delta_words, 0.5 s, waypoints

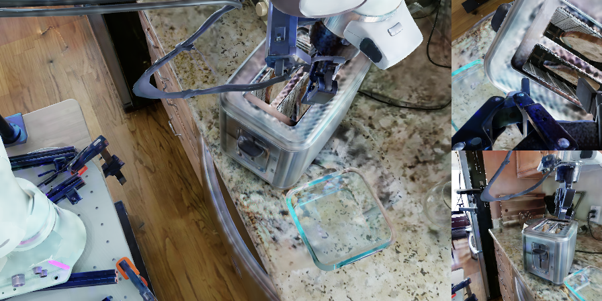R 132 589 394, -13 99 4, 12 -2 99, 54. Camera 846, 0 91 42, 100 0 0

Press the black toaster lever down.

R left 56 up 6 near 52 tipaway 19 ccw 34 tipright 12 close 54
